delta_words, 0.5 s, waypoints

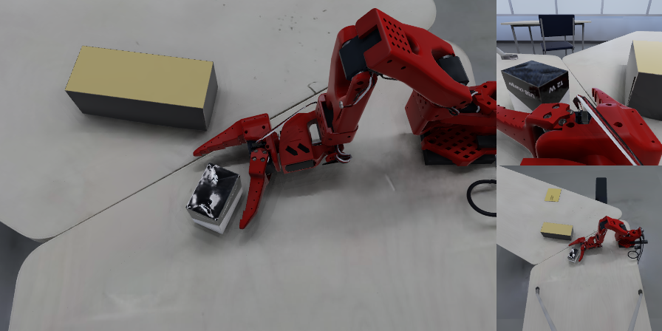R -78 502 207, -98 13 -16, -16 0 99, 95. Camera 527, -5 92 38, 100 5 0

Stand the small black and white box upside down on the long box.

R down 1 close 21
